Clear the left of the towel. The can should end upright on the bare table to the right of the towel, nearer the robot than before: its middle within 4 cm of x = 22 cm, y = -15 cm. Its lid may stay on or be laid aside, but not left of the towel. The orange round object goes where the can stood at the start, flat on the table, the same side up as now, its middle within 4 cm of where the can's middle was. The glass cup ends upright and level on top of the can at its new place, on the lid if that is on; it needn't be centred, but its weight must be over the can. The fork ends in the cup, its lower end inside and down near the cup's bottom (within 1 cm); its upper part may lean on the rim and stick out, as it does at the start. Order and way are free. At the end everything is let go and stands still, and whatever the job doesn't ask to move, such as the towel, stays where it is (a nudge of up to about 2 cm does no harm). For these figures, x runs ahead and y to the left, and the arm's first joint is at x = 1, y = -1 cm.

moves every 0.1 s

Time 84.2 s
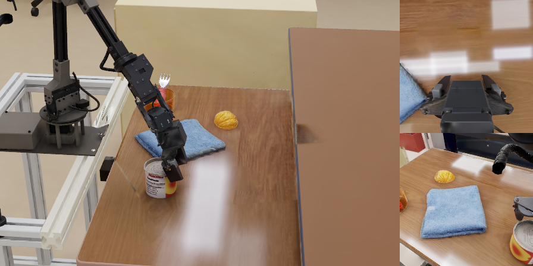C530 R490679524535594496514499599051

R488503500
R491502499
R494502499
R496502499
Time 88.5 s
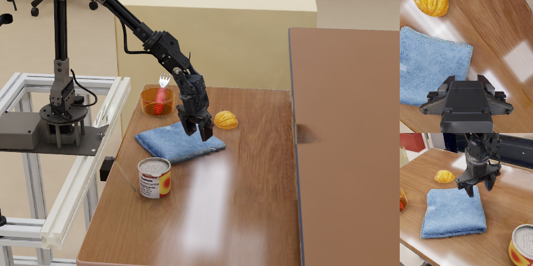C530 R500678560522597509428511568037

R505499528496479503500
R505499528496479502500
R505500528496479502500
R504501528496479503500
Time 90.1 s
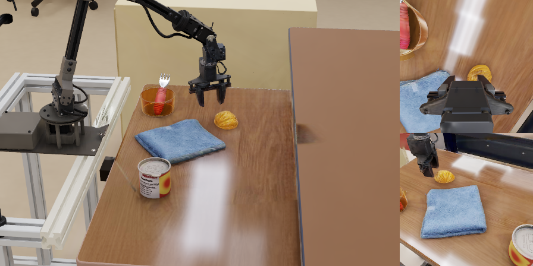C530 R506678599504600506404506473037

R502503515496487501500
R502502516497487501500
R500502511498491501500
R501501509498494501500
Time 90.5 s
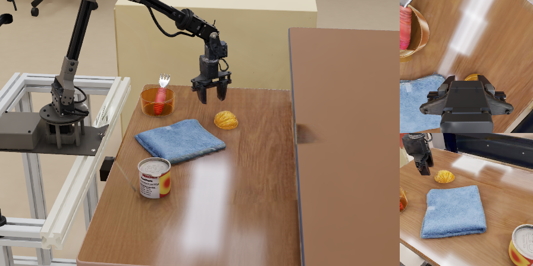C530 R507679603502600504408504461037

R501502508497494501500
R501502509497494500500
R500502509498494501500
R500501509498493501500
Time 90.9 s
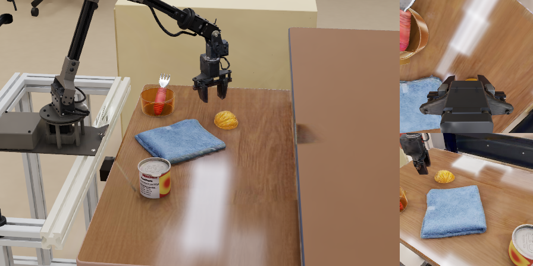C530 R507679606502600503411503455037

R501501508498494501500
R500501506498495500500
R500501504498497500500
R500500502
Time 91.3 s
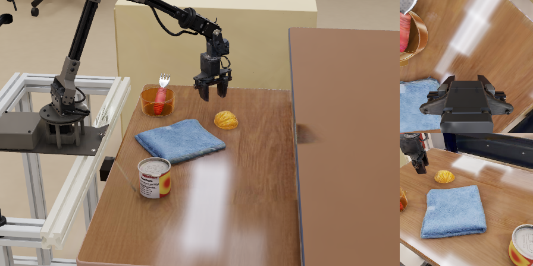C530 R507680608501600503412502452037

hold
hold
hold
R499511500
R499522500
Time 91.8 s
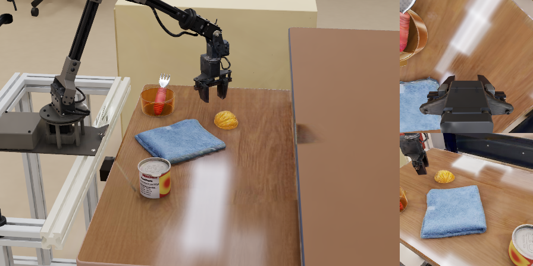C530 R507680608501600502413502451037

R502522495
R504518489
R507510484
R509504480
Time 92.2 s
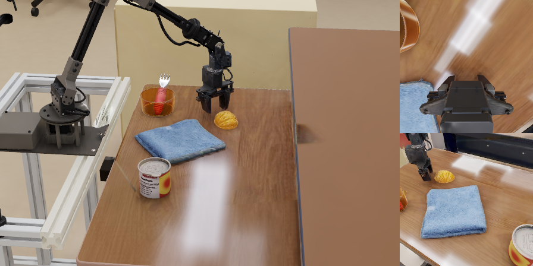C530 R509687606501600501414501449037

R513501478500504500500
R514501478500507500500
R516502473500510500500
R519501467500512500500
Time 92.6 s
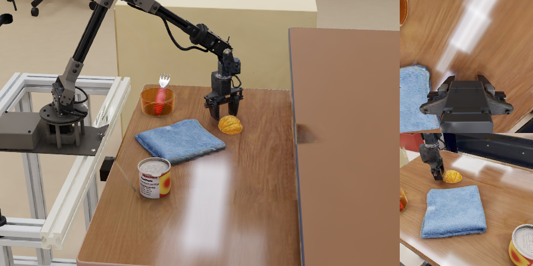C530 R514688597501600501410502457037

R519501463500514500500
R518501462500516500500
R514501469500513500500
R512501468500514500500
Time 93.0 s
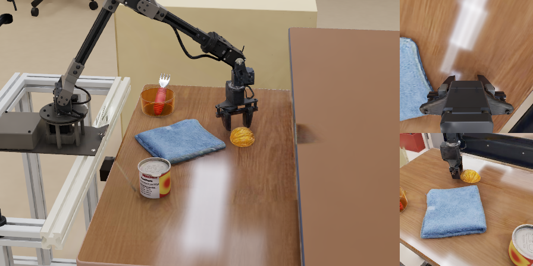C530 R521688585502600501404502472037

R511500466500516501500
R509500471500513501500
R508501469500514500500
R507500464500516500500
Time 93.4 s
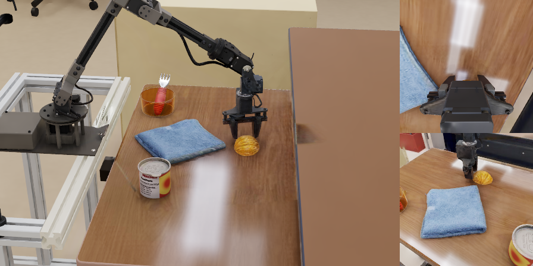C530 R524687576502600501401502487037

R505500472500512500500
R503501469500514501500
R502501465500516501500
R502501473500512500500
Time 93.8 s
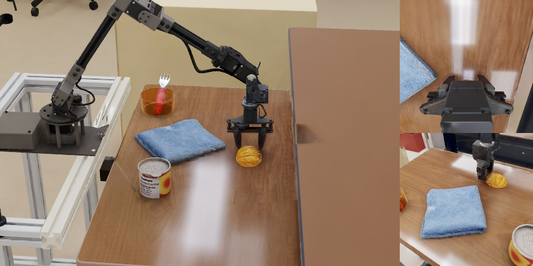C530 R527688563502600501400502508037

R499501469500513500500
R498500464500516500500
R498500471500513501500
R496500468500513501500
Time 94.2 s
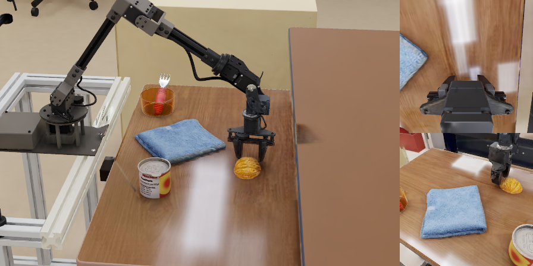C530 R526688551502600501403502525037

R494500465500515500500
R494500470500512500500
R492500470500511500500
R491501474500510500500
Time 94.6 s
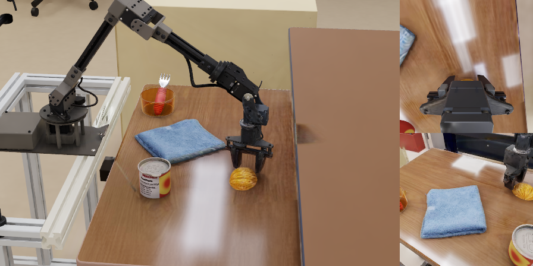C530 R524687541502600500408502539037

R492500477500509500500
R493499480500508500500
R494500485500506500500
R495500488500505500500
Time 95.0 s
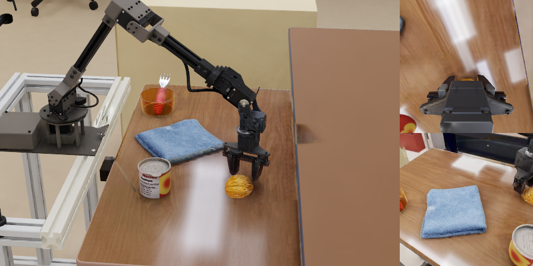C530 R522687534502600500411502546037

R495500490500504500500
R495500491500503500500
R495500491500503500500
R495500491500504500500
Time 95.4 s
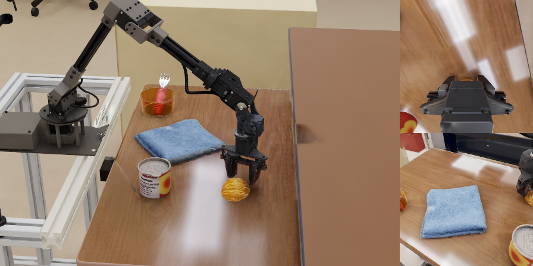C530 R521687532502600500413501549037

R495500490500504500500
R496500492
R497500495
R499500498
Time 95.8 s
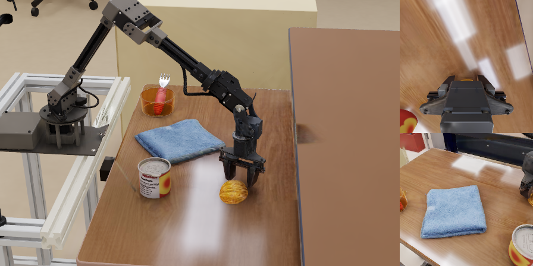C530 R520688530502600500414501551037

R499500498
R499500498
R499500498
R499499498
R499499498
R499499498
R499500498
R499500498
R499500498
R499499498
R499499498
R502491507
R505482517
R497480525500498500500
R491478530499495499500
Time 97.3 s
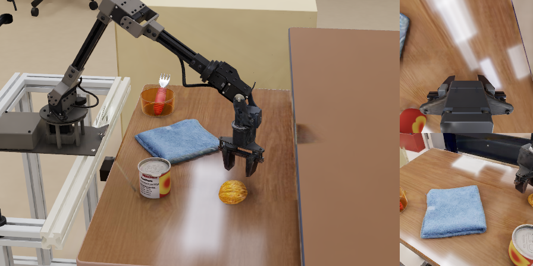C530 R519683535501600501414500552037

R487479532499495500500
R492486520499496499500
R489488520500496499491
R483488524500495500491
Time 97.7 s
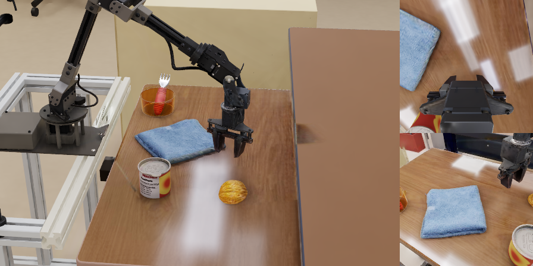C530 R514678543500600501412499548033

R481485529500495500500
R489488522500496499500
R488490522499496499500
R482491527500496499500
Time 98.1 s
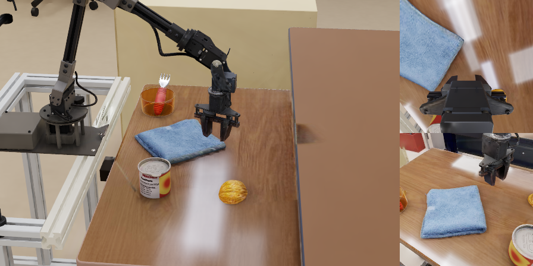C530 R507674553499600501410499543029

R480489532500494499500
R488492523500495499500
R487495523500496499500
R481496528500496499500
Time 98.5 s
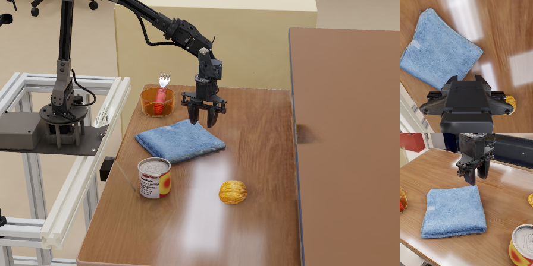C530 R501672561499600501408499539029

R479495532500494499500
R487495523500495498500
R486498523500495499500
R482499528500495499500
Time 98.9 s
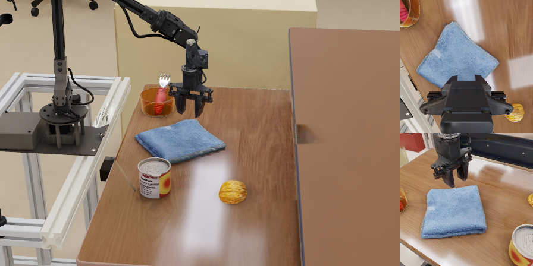C530 R493671572499600501406499534029

R479499533500494499500
R486498524500495499500
R486498523500495499500
R481499527500496499500
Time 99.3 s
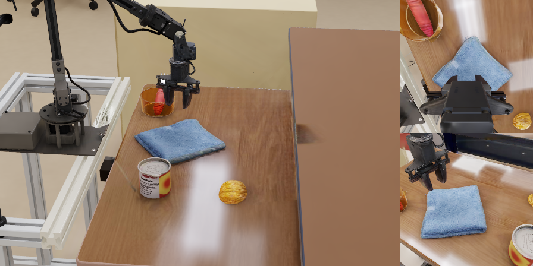C530 R486671582499600500404499529029

R478499532500493499500
R485499523500494499500
R485499523500494499500
R481499527500495499500
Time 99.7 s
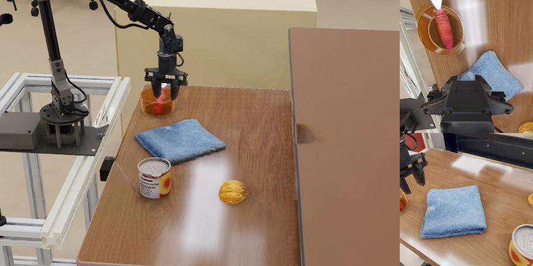C530 R480671590499600500403499525029

R478499532501493499500
R484500523500494499500
R484501522500494499500
R483503524500495499500
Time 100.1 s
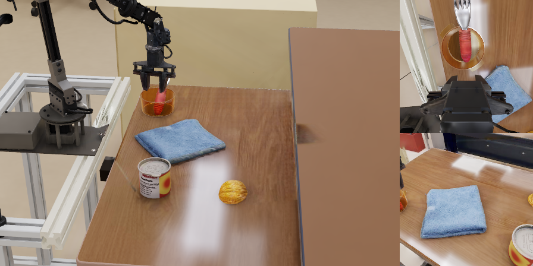C530 R472671602499600501402499519029

R483504524500494499500
R486504520500494499500
R490503513500496500500
R493504510
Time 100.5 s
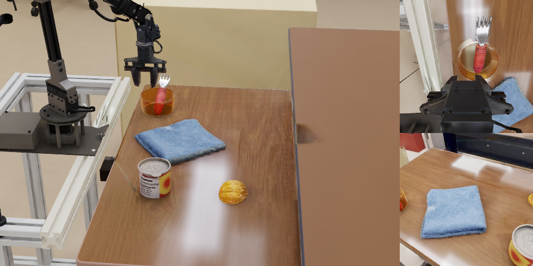C530 R467671608500600501401500514029

R494505509
R494506509
R494505508
R495505507
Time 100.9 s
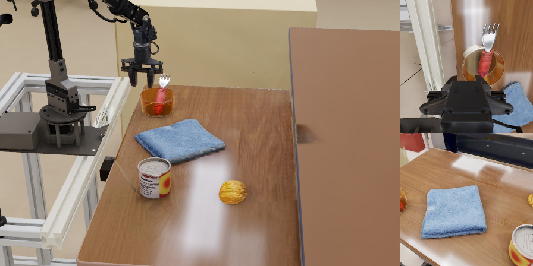C530 R465673611500600501401499514029

R495505506500498499500
R496504506
R497503506
R498503504
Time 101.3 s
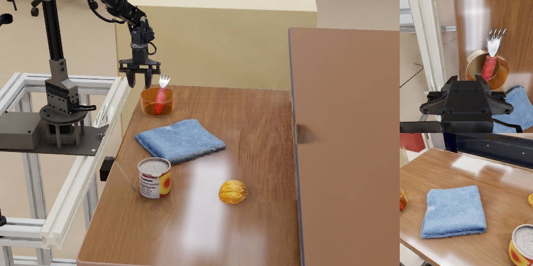C530 R464674613500600501401500513029

R499502501
hold
hold
R500508501
R501516500
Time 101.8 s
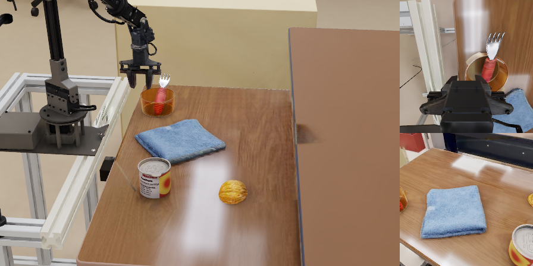C530 R464676614501600503401501513029

R499519498
R499518498
R499516498
R498515498
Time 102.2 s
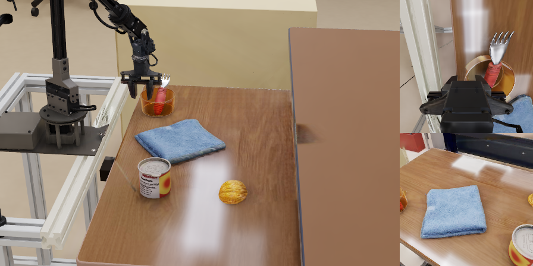C530 R464683614501600502401501513029

R499509498499499501472
R499504498499500501472
R499502499500501501486
R499501500500500501495
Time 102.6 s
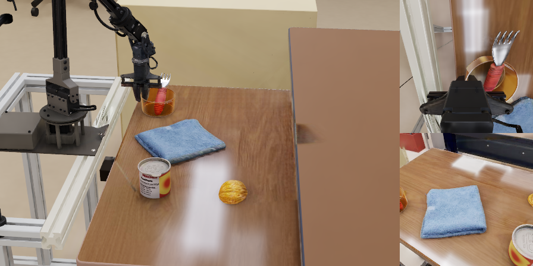C530 R464684614501600502401501513005

hold
R499502499
R499498499
R499495499
R499487500
R498480499
R499473501
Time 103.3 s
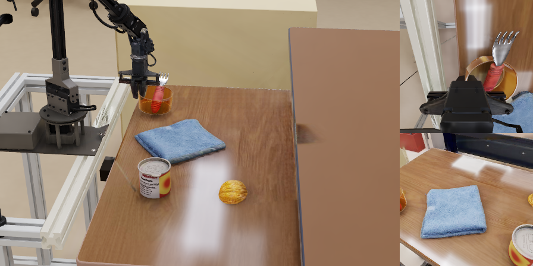C530 R463680612498600498401498513005

R501468503
R502478503
R502491503
R501497501
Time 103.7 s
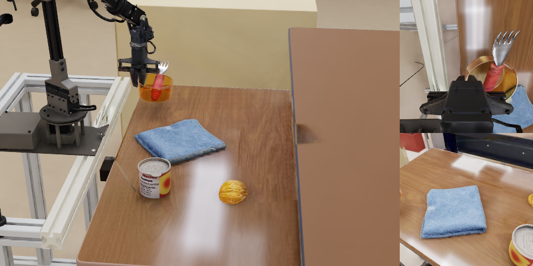C530 R463674612499600500401499513005

R500498501
R500498501
R500498501
R500498501
R500498501
R500498501
R500498501
R500498501
R500498501
R500498500
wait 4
R501497487
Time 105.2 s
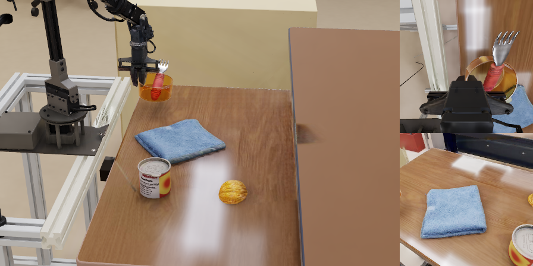C530 R463673613499600500401499513005

R501495474
R502494465
R502494462
R502494461
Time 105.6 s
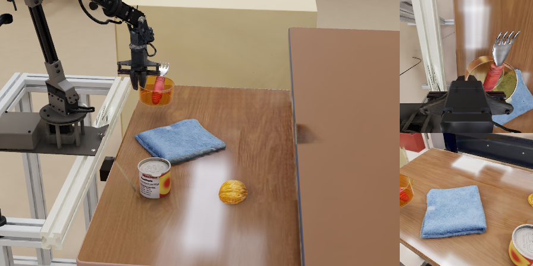C530 R464670600500600501401500511005

R501496474
R501496475
R501495467
R501494461
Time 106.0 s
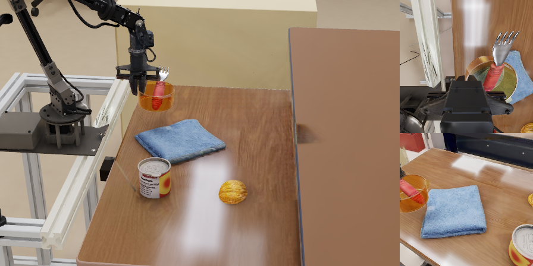C530 R465668590500600500400500510005

R501496473500504499496
R500497473500504500496
R500497467
R501496461500503500496
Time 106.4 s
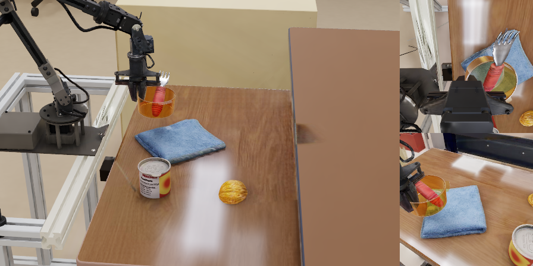C530 R466666576501600500400501509005

R500497472500504500496
R500498472500505500496
R499498466
R499498461500504500496
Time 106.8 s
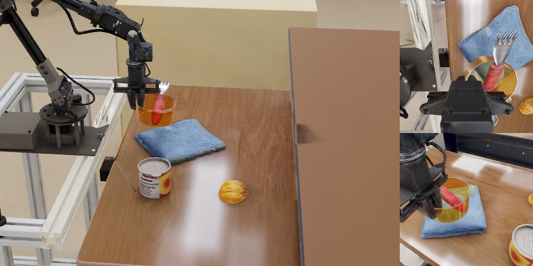C530 R466665564501600500400501509005

R499499472500504500496
R499500472500504501496
R501500467
R501499462501504500496
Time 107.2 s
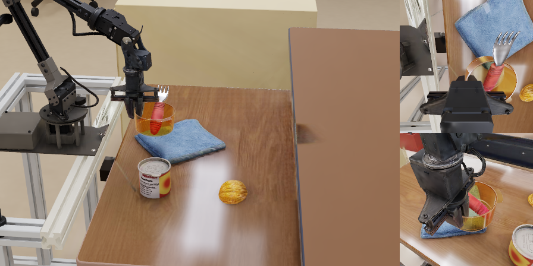C530 R467664552502600499400502509005

R500501472501504501496
R500501471500504501496
R500502467
R500502463500503500496
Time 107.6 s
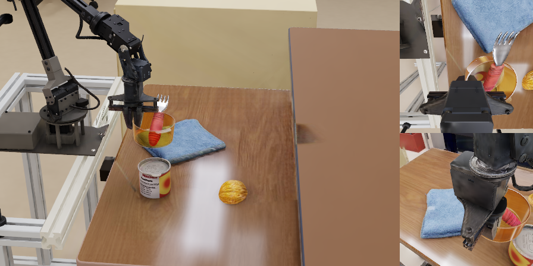C530 R467663540501600500401501510005

R500502474500504500496
R500502478500503500496
R501503478
R501503479
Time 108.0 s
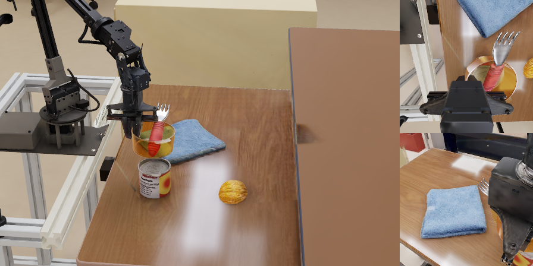C530 R467663531501600500401501512005

R500503486
R500506491
R500509493
R500510494
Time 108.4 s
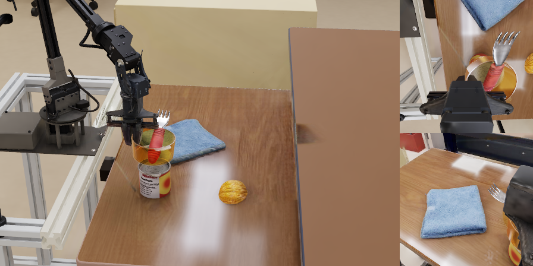C530 R468665528501600499401501513005

R500508495
R499508498
R499509499
R499510499
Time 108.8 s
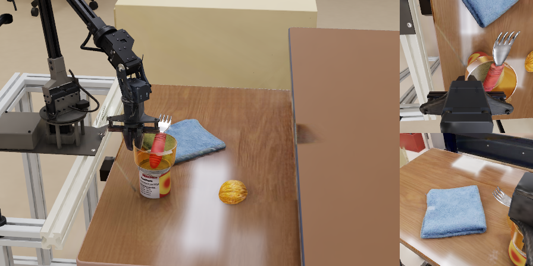C530 R469667527502600498401502513005

R499510500
R499507500
R499504500
R499503500
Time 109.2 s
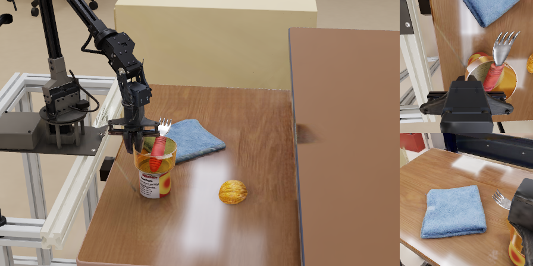C530 R468668526502600499401502513005

R499503500
R499503500
R499503500
R499503500
R499503500
R499503500
R499503500
R499503500
R499503500
R499503500
R499503500501500501517
R499503500501500501517
R498503500501500500512
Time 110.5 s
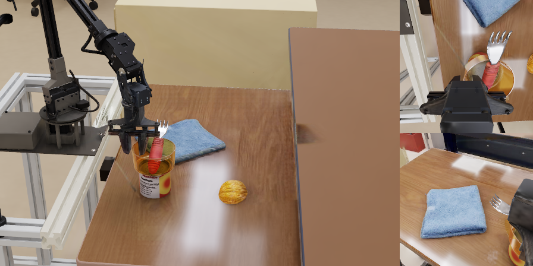C530 R468669526502600499401502513020

R498503501
R499503500
R499503500
R499503500
R499497500
R499493500
R499485500
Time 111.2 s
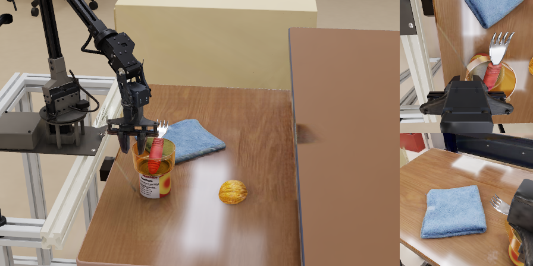C530 R468668527500600500401500512020

R500478499
R500473498499501500531
R500471499499501500531
R500473499499500499517
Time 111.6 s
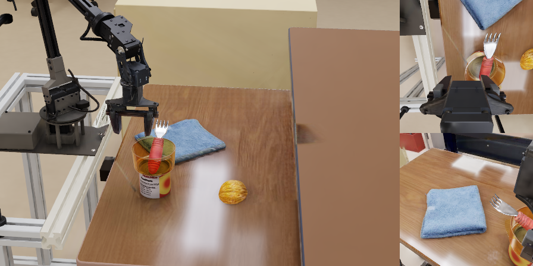C530 R468657527500600501401500512050

R500477499
R500488499
R500497499
hold
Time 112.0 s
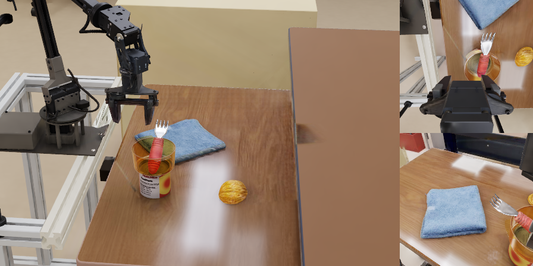C530 R468652527501600500401501512050

hold
hold
hold
hold
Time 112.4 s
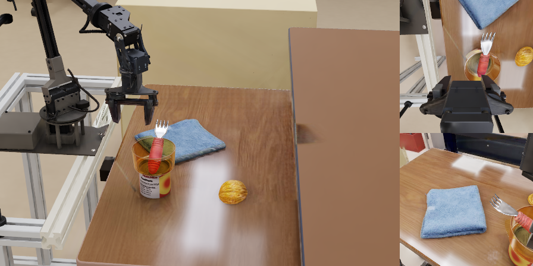C530 R468652527501600500401501512050

hold
hold
hold
hold
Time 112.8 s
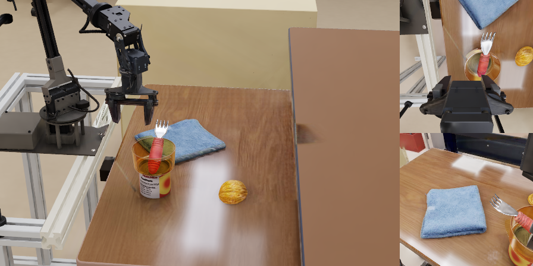C530 R468652527501600500401501512050

hold
hold
hold
hold
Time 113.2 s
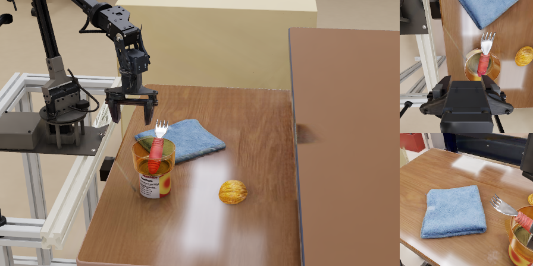C530 R468652527501600500401501512050

done
